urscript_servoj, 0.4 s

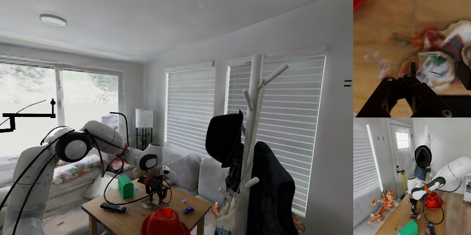R joints -5 10 6 -116 -2 126 -15, 586 1 20, -3 -1 -100, -30 95 0, 61. Camera -38 -744 647, 72 69 -12, 69 -72 3
servoj([-0.0923, 0.1830, 0.1123, -2.0266, -0.0329, 2.2036, -0.2593])
rq_move(81)

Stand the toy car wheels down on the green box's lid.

servoj([-0.1090, 0.1685, 0.1254, -2.0474, -0.0283, 2.2373, -0.2654])
rq_move(66)
